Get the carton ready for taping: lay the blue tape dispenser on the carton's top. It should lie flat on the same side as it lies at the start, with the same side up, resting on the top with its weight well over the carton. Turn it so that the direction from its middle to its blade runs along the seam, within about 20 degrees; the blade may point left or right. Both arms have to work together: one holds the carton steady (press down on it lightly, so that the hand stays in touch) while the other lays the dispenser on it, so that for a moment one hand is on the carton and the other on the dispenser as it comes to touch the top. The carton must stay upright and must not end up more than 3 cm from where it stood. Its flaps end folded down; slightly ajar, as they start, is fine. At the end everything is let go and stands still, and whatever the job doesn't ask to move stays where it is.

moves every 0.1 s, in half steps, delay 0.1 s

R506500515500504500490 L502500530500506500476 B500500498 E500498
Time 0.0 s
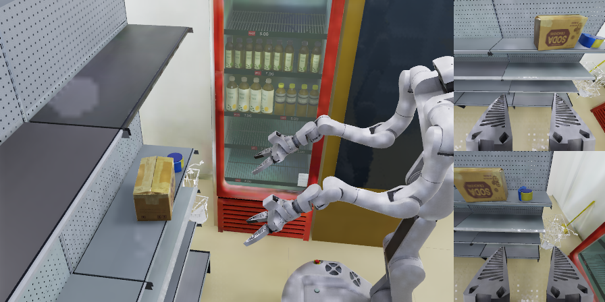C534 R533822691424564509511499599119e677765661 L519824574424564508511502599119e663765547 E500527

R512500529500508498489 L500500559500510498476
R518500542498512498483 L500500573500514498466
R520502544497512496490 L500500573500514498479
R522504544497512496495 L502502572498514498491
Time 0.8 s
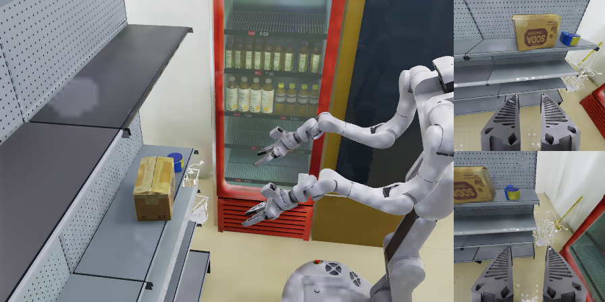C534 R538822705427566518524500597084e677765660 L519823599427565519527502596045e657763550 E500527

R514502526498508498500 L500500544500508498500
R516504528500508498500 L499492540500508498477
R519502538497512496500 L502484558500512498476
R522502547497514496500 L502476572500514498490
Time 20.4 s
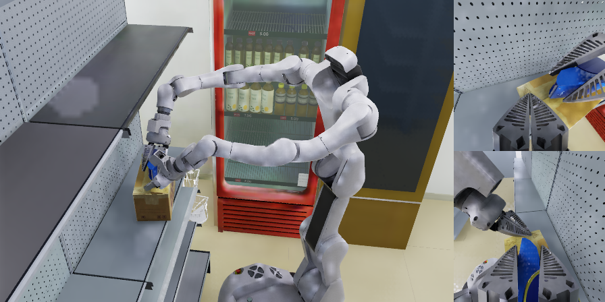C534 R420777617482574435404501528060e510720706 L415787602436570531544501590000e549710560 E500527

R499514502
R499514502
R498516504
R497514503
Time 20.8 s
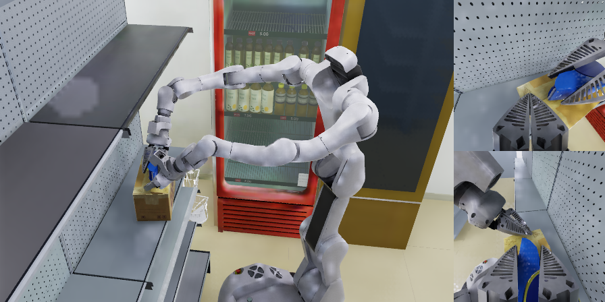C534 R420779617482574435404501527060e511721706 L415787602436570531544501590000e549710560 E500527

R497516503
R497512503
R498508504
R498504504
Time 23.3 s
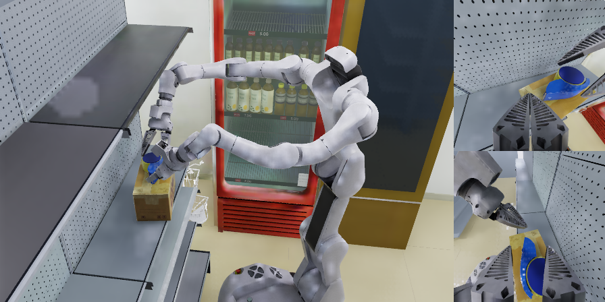C534 R422764626483575436404500526089e511714714 L419775601437571530544501590000e551711555 E500527

R500494500 L497488503
R500494500 L497488503
R500494500 L497492501
L498494499
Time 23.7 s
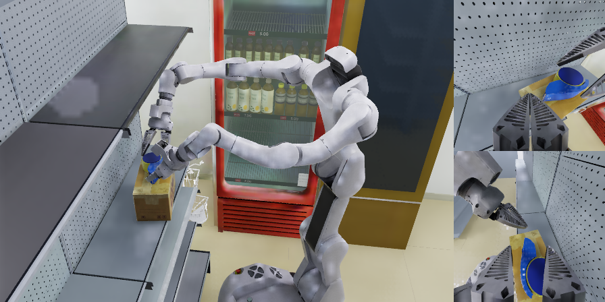C534 R422764626482575436404500526089e511714714 L418774601436571531544501590000e551711555 E500527

hold
hold
hold
hold
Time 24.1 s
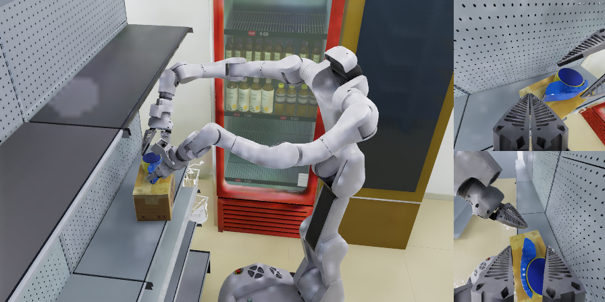C534 R422764626482574436404500527089e511714714 L418774601436570531544501590000e551711555 E500527

hold
hold
hold
hold
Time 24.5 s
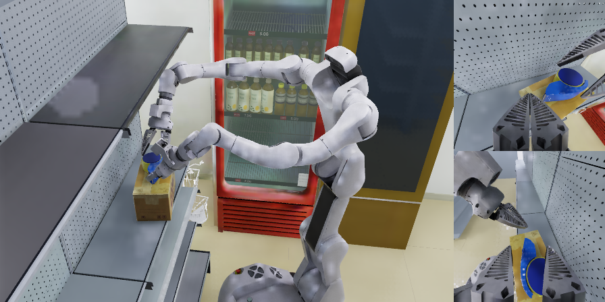C534 R422763626482574436404500527089e511714714 L418774601436570531544501590000e551711555 E500527

hold
hold
hold
hold
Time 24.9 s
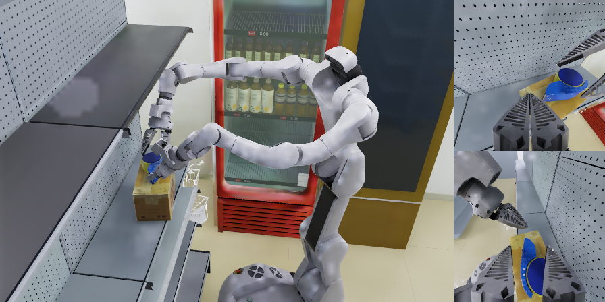C534 R422763626482574436404500527089e511714714 L418774601436570531544501590000e551711555 E500527

hold
hold
hold
hold
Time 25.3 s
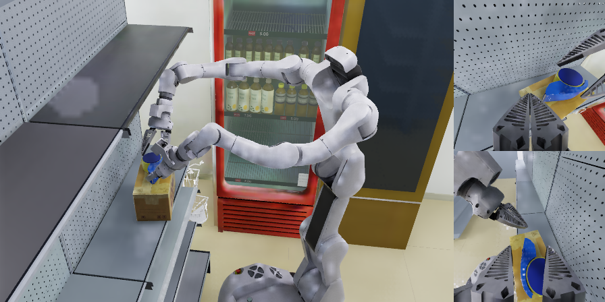C534 R422763626482574436404500527089e511714714 L418774601436570531544501590000e551711555 E500527

done
